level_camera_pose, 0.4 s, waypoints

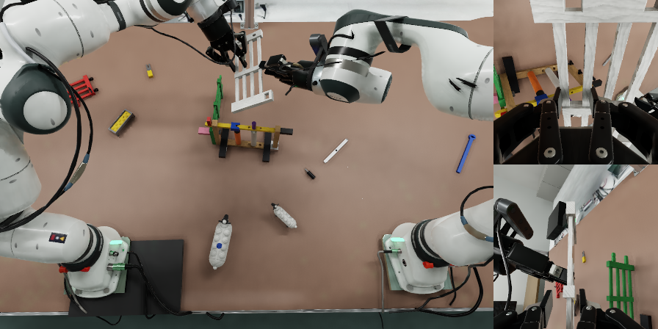R 57 725 571, -76 41 50, 49 87 3, 34. L -26 766 612, 48 81 -34, 86 -51 1, 37. Camera 1055, 0 94 34, 100 0 0
R514681393424541550549587503034 L493691403548581466586449501037

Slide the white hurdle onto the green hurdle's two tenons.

R511684395423542549549587502034 L493691403548581466586450501000
